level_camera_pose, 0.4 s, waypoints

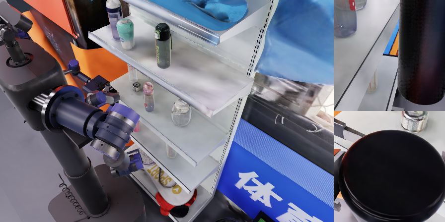R -329 1045 1082, 19 54 82, 97 0 -23, 58. L -368 1133 1150, 82 17 -55, -55 -1 -83, 90. Camera 1601, 0 75 67, 100 0 0
R418761521519554582597500477058 L408783537582517445445499417090

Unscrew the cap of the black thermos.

R418761521519555582597500477019 L406783531580513441440499420090
